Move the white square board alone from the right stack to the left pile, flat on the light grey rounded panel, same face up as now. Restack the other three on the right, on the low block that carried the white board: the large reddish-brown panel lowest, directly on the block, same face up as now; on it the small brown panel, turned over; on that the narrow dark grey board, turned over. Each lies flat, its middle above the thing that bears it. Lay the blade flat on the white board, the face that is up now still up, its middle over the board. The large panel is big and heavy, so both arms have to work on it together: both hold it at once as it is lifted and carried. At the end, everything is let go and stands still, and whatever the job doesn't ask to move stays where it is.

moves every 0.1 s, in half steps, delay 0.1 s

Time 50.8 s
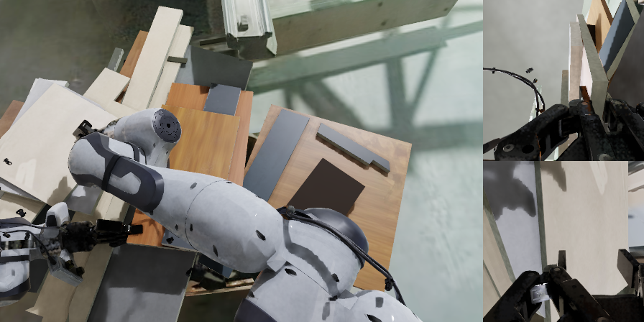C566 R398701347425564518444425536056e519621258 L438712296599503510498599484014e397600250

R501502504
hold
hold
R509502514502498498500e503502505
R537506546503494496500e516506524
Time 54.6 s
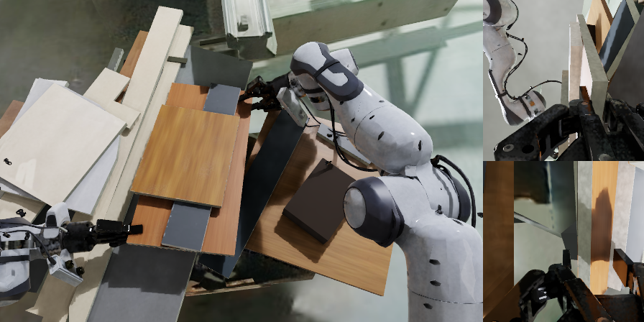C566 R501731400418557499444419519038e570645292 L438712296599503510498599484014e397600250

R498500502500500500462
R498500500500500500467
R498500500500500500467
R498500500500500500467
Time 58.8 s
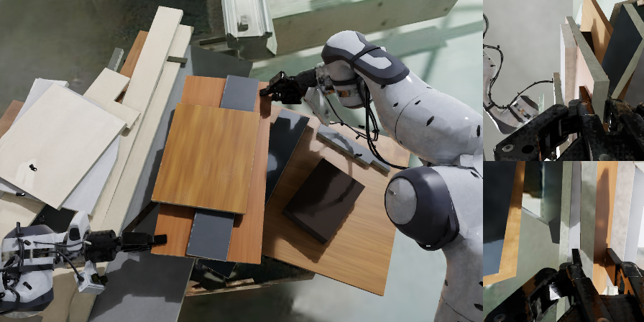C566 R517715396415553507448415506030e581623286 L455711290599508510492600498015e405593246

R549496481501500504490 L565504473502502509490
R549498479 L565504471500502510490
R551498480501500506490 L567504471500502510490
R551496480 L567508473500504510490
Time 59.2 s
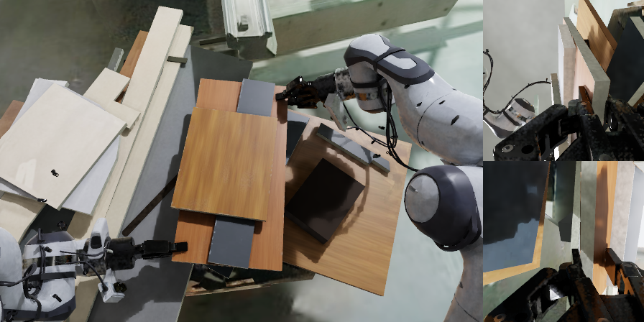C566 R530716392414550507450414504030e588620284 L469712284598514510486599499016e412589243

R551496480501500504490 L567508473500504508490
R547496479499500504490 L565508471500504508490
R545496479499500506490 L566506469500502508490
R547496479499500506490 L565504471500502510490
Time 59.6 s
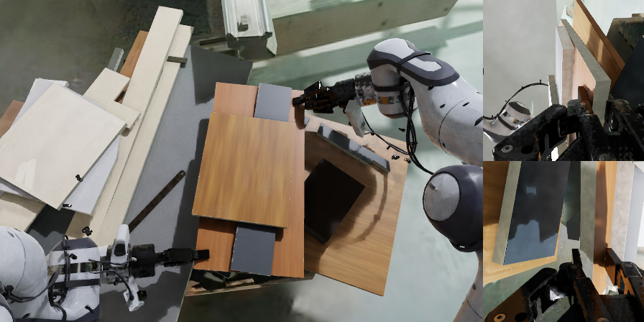C566 R540716388413548507452412503030e593618283 L481713281598518510482598500017e418586240

R549494479501500506490 L567506471500504510490
R549494479 L567508471498504510490
R547494479499498506490 L565508471498504510490
R548496477 L565506471500502510490
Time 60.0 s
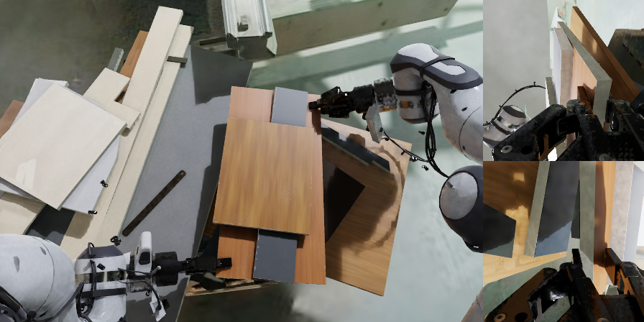C566 R553715384411545508455411502029e599618281 L495713275597524510476597500018e426583235

R550496478499498506490 L565506473500502510490
R552498478501500506490 L565506473500502510490
R549498479501500506490 L563508474500504510490
R547498479499498506490 L563508472498502510490
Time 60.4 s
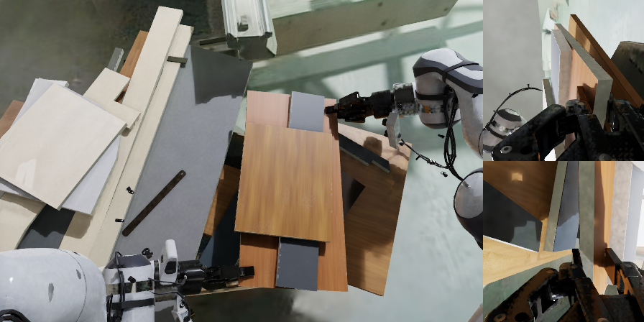C566 R565716380410542508458409501029e604618279 L508714270595529510471596501019e432581231

R547496479499498506490 L565508473498502510490
R542500482 L558512477500502508490
R540506486 L551514482500504508490
R526516491 L537524489
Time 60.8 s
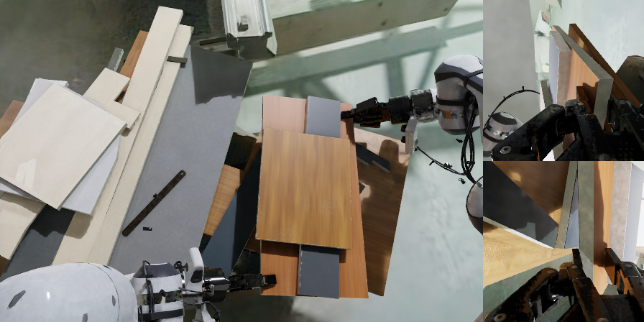C566 R575716377409540507460408500029e609620278 L520715266594533510467595500020e437581230

R519524496 L532532492
R513524497 L523534497
R511522498 L519532498
R507520495498498502474 L513522499
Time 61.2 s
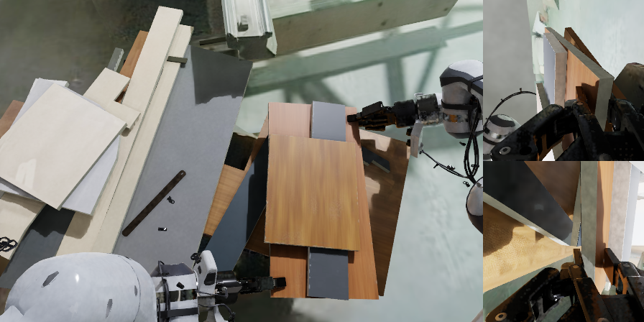C566 R579720377409540508460408500026e611623278 L524720265594533509467594500022e440584235

R505518495498498502475 L509518498
R507514495498498500531 L504508499502502502527
R507508493498498500531 L500506500502502502526
R507506493500498500531 L496504497502502502526
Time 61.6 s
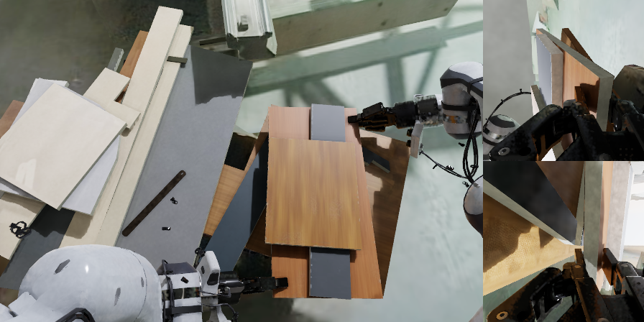C566 R579721377408538506461408500033e611625279 L525721266594533509467594500025e440585237

R509510494498500498522 L495504497500502502524
R514518493498502498514 L486506491499502504515
R514518491498500498505 L478508487499502504507
R531508490 L466500487
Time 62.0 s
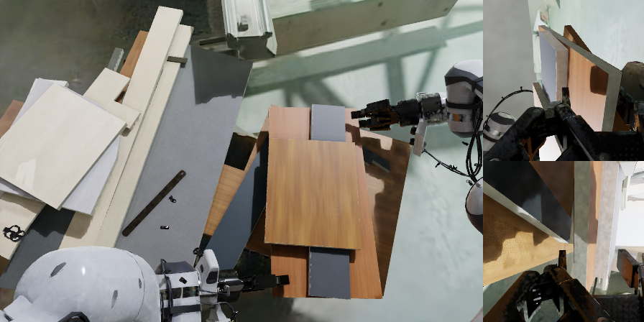C566 R581719377408538507462407500055e612625278 L524720266594533510467594500050e439584235

R541500490 L458494487
R543488490 L454484486
R539482490497500495500 L456474485499504504500
R527480489497500487506 L470470488498506510505
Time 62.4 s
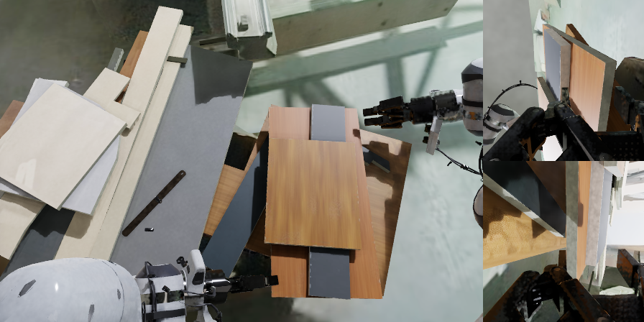C566 R589712376408538507462407500055e613623277 L516714266594532510468595500050e436580227

R517480489497498483506 L480470490497506516505
R500488490497498475509 L496480497497506524508
R498500491494498468505 L504488499496508530505
R494506489496498462508 L511496504495510534508
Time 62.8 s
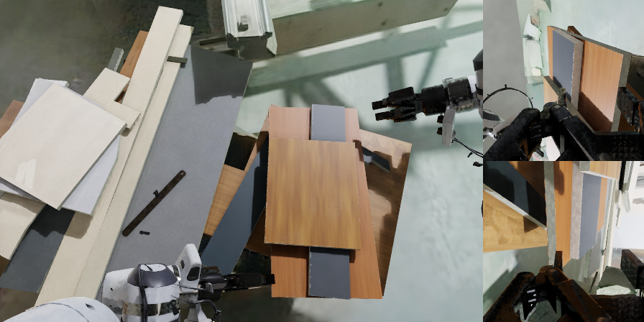C566 R590704376414551504449414500066e609614274 L516707266590544506456590500060e435574212

R494504489496498462500 L513498509497510536505
R497508487495498464500 L511502508497508534500
R498512489496498469500 L507502507496508532500
R502516492498500479500 L501506506498506522500
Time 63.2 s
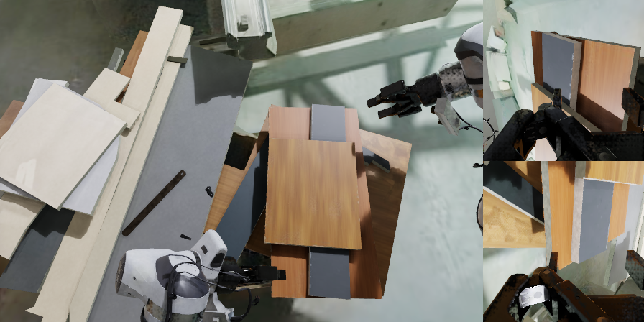C566 R588701375428570501430428501071e601604271 L519704268579562500438579500065e436573204

R506516493499500485500 L497508505499504516500
R512520492498500491500 L494512499500502510500
R509520496 L494510499501502506500
R507522497 L494510501
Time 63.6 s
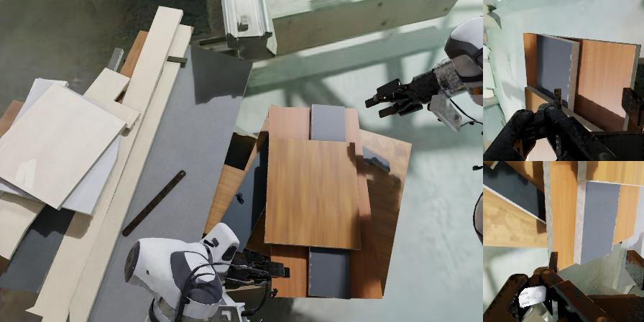C566 R588700374432573501427432501071e598601270 L520704269575566498434575500065e437573203

R507520497 L492512500
R507520497 L492512500
R507520497 L492512500
R509520496 L492512500
R509520496 L492512500
R504516499 L492512500
R504512501 L496508501
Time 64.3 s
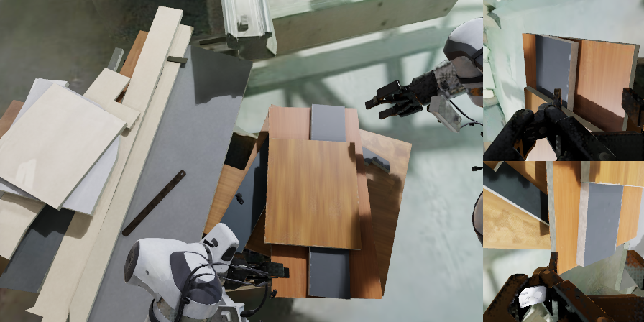C566 R588701373432574501426432502071e598601270 L520704268575566498434575500065e437573203

R504512501 L498504502
R504512499
R504514499
R504514499
R504514499
R504512499
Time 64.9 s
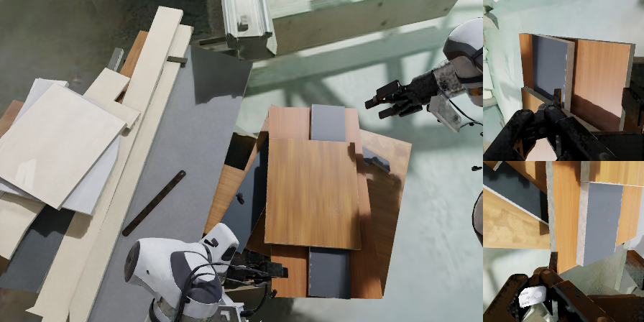C566 R588701374432574501426432501070e598601270 L519705269575567498433575501065e437573203

R504512499
R504510499
R504508499
R504508499
R502508500
R502508500
R502506500
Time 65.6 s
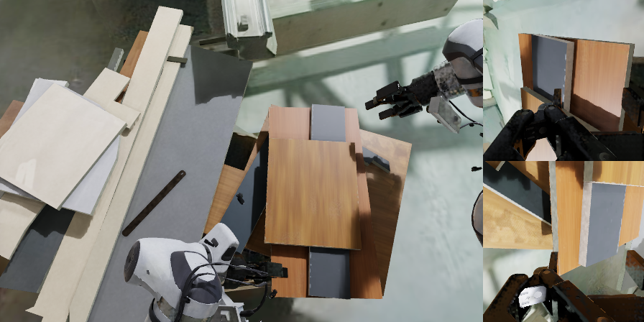C566 R588702374433574501426433502070e598601270 L519705269574567498433574501065e437573203

R502504500
R502504498
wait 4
R494502501501500496500 L504502501502500502500
R489504502500500492500 L508502500501500506500
R474504499498502481506 L518506502500502510500
R465506499499504475506 L524506501501504515500
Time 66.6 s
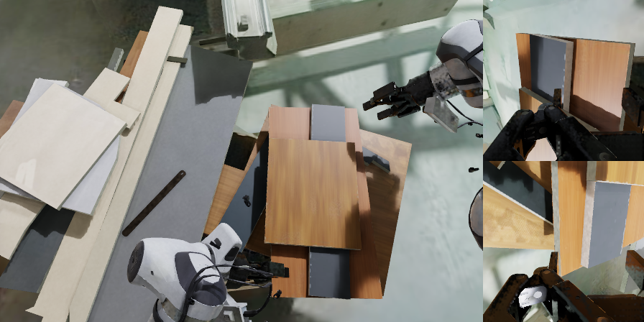C566 R587704374436577500423436502071e596600270 L520705269572569498431572501065e437573204

R455508499499506467507 L530510504502502519505
R454512497497506463500 L534510503501502523505
R451512498497504463505 L534510503501504523505
R451510498497504463500 L534512505499504522500
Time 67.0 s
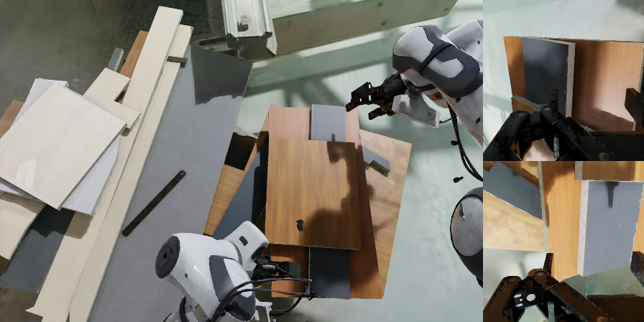C566 R576706374460592501409460505080e584595267 L528707269560580498420560505070e441574208

R457510499497506463505 L532512504499502522500
R457510499497506463500 L534512503501504523500
R455512499497506463500 L532510504501504523500
R459514500498506461500 L530512504501502523500
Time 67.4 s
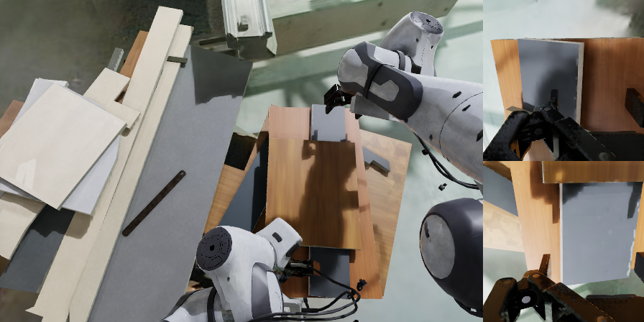C566 R566708374486599500401486509085e573593266 L535710270547588496412547507071e444576214

R465522503498504461500 L529512506501502523500
R468528506497502463500 L532514504502502521500
R481532504496502469500 L530518504501502516500
R487532503497502473500 L528520502499502514500
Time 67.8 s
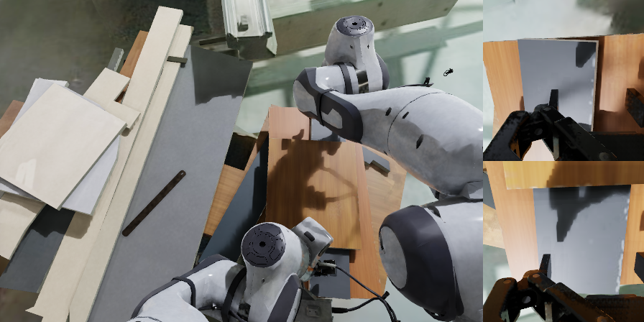C566 R558713374512599499401512510085e563596267 L541713271534594497407534509071e448579219

R502526502497502483500 L525520499498502508500
R508522502498500489500 L524516501
R520510500 L520512500
R523504499 L523508499
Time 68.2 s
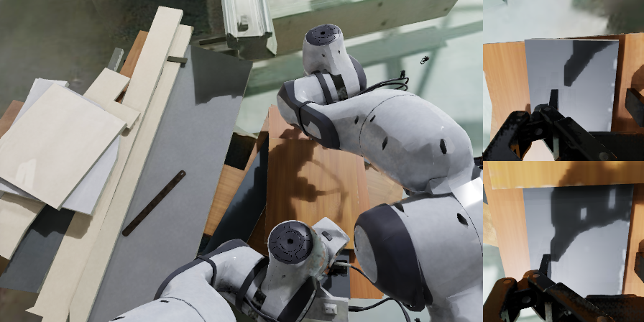C566 R559718375521598498403521509085e559600270 L547716271531595496406531510071e452582223

R523502499 L523502497
R523502499 L522500501502498502500
R521500498 L525500499
R525500497 L527500497
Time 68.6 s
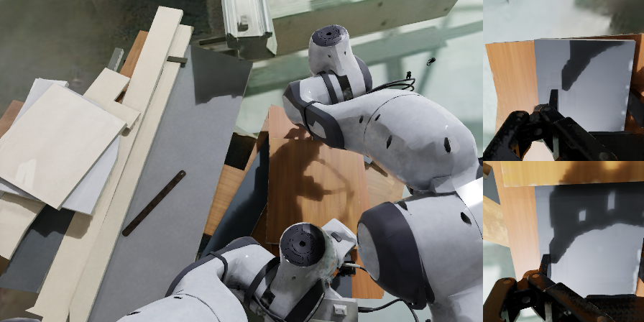C566 R563718375521598498403521509085e561599270 L551716270530595497405531509071e455583224

R529500498 L525500499
R529502498 L523500499
R527502497 L527502499
R527502495 L527502499
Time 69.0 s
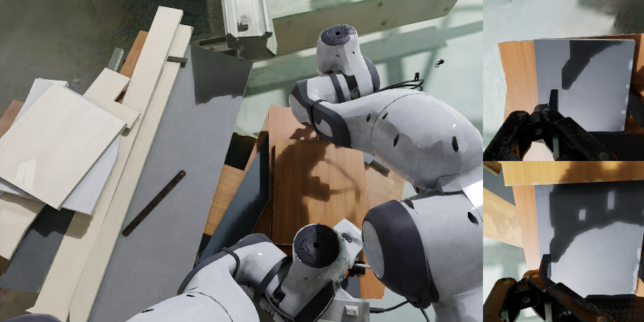C566 R567718375521598498403521509085e562599270 L556716270530595497405531509071e457585225

R527502495500498500500 L527500499
R527502495 L525500497500498500500
R527502495 L525500497
R527500497 L525502497
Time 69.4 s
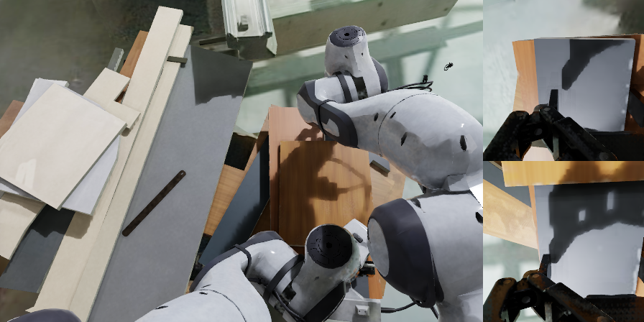C566 R572718374521598498403521508085e563598270 L561716270531595497405531508071e460586226

R527500497 L527502499
R529502498 L527502499
R529502498 L527502499
R527502497 L525502497
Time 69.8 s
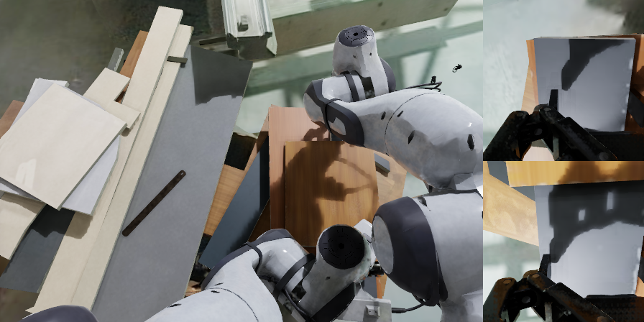C566 R576718375521598498403521508085e565598270 L566716270531595497405531508071e463588226

R527502495 L527502497
R527502495500498500500 L525500497
R527500497 L527500497500498500500
R527500497 L525500499
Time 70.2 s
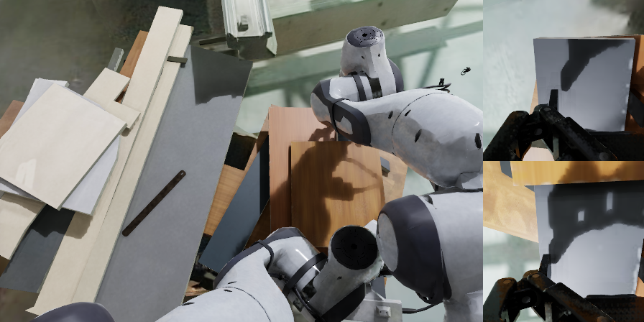C566 R581718374521598499402521508085e566598270 L570716270531595497405531508071e465590227

R523498497 L525500499
R521498496500500502500 L525500499
R515486495500500510500 L516494499
R509476494501500516500 L508488500
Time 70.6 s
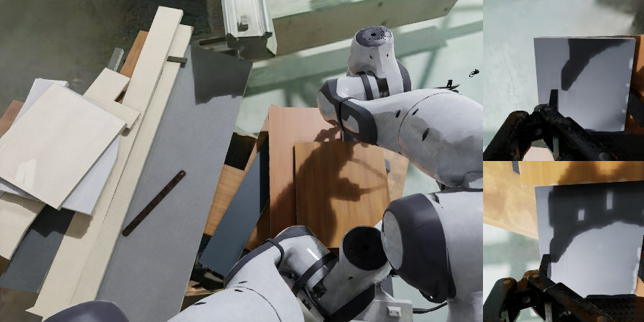C566 R584717374518598498402519507085e569596268 L575716270531595497405531507071e467591227

R514466482501500527493 L492472500
R514468470501500533493 L482458500
R527478459503500537491 L461450500
R532486454503500535500 L453452501
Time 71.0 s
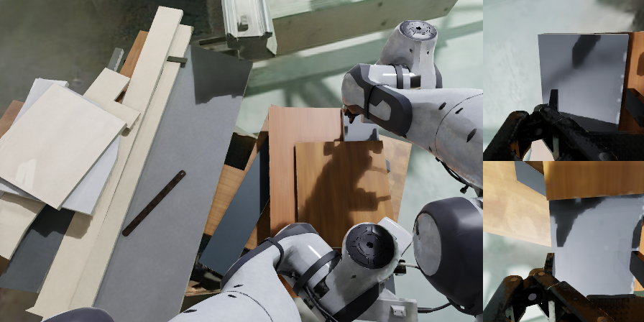C566 R589711369497600500400497508077e576591264 L572709270531595498405531507071e463588224

R535492448503500535492 L444464503500498502500
R537490448503498535500 L440472502
R538488446503498537493 L434482505499500504494
R537488448503500537500 L431486508499500506494
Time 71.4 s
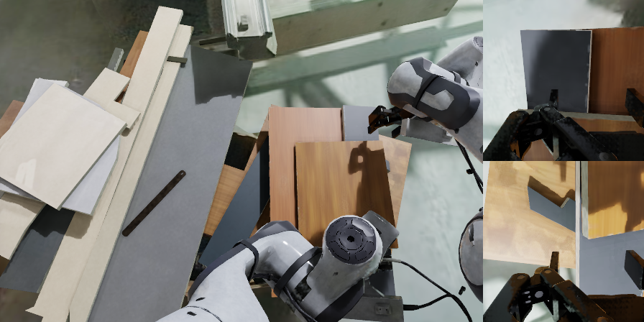C566 R598709358472596501404472507068e585587258 L560703272529596498405530506069e455582219

R532490445504500538500 L431486508499498506492
R526490444504500538500 L431488506
R517490438503500537500 L429488506499500504494
R513490437503500535500 L429488508499500506500
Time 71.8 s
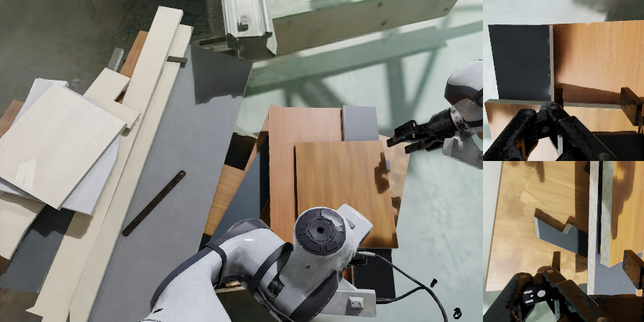C566 R604707346447585503415447507066e593586253 L546700274526596498404526505060e448578215

R505492436503500535500 L431486508499498506494
R505492434504500538500 L431488508
R506492432504500538500 L429488506501500504493
R507494434503500535500 L431488506
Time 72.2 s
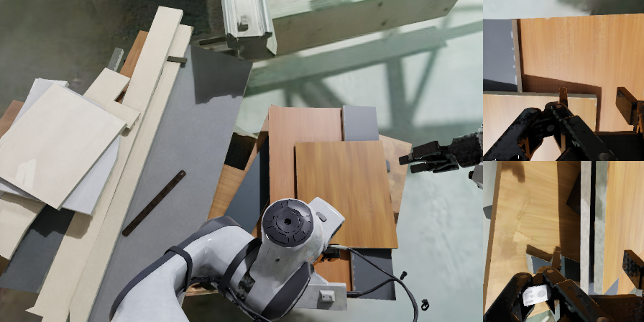C566 R606706331427568505432427505066e600586251 L532698277523597499403523504053e442575209

R504494442502500531500 L431488508499498504494
R504494452502500529500 L429488508499498504500
R503496476503500517500 L459492502
R502498488502500509500 L465492501500500502500
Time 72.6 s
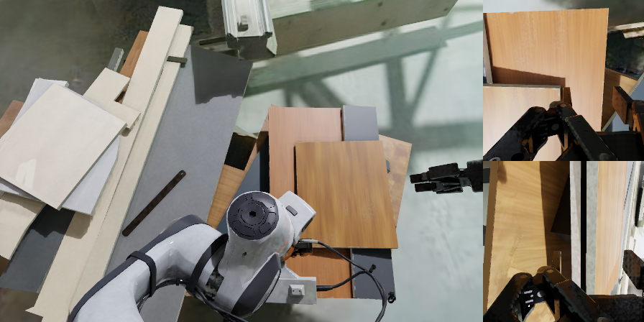C566 R607705321416554506446416504066e605588250 L520696279521598499402521503047e437573205

R497496495501500504500 L463496503499500504500
R496496491501500506500 L452492506
R502498492 L474492499
L480496498
